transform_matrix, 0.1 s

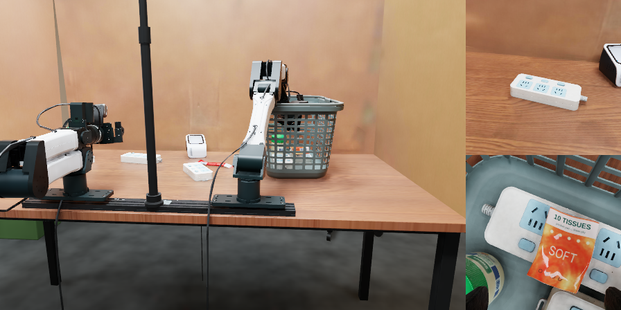R 510 -399 151, 24 -37 -90, -89 -44 -5, 66. L 242 249 177, 100 1 -10, 2 -100 8, 97. Camera -954 -287 381, 97 8 -22, 9 -100 0
right matrix: 0.381 -0.894 0.235 0.510 -0.816 -0.445 -0.370 -0.399 0.436 -0.051 -0.899 0.151; gripper: 0.066
left matrix: 0.096 0.023 0.995 0.242 0.081 -0.997 0.015 0.249 0.992 0.080 -0.097 0.177; gripper: 0.097

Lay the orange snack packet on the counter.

right matrix: 0.260 -0.943 0.208 0.506 -0.843 -0.326 -0.427 -0.413 0.471 -0.064 -0.880 0.146
left matrix: 0.094 0.022 0.995 0.242 0.081 -0.997 0.015 0.249 0.992 0.080 -0.096 0.177
